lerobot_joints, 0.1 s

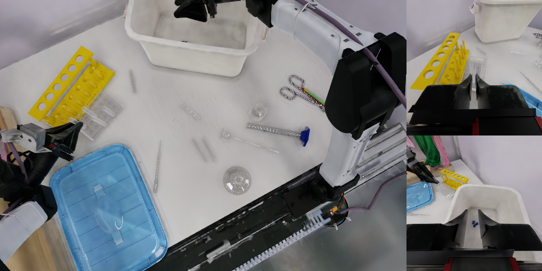R joints 0 118 96 0 -59 -18, 542 -171 216, 49 85 -19, 87 -50 -2, 27. L joints 3 115 48 56 56 8, 452 193 86, 59 -80 -10, -80 -60 3, 10. Camera 141 -27 741, 19 -9 -98, -47 -88 -1
{"right_j1.pos": -0.5, "right_j2.pos": 118.3, "right_j3.pos": 95.8, "right_j4.pos": 0.4, "right_j5.pos": -59.0, "right_j6.pos": -18.4, "right_grip.pos": 34, "left_j1.pos": 3.2, "left_j2.pos": 115.3, "left_j3.pos": 47.9, "left_j4.pos": 56.3, "left_j5.pos": 56.5, "left_j6.pos": 7.8, "left_grip.pos": 13}

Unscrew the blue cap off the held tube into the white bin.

{"right_j1.pos": -0.5, "right_j2.pos": 118.3, "right_j3.pos": 95.8, "right_j4.pos": 0.4, "right_j5.pos": -59.0, "right_j6.pos": -18.4, "right_grip.pos": 35, "left_j1.pos": 3.3, "left_j2.pos": 116.6, "left_j3.pos": 47.7, "left_j4.pos": 58.6, "left_j5.pos": 57.2, "left_j6.pos": 7.9, "left_grip.pos": 0}
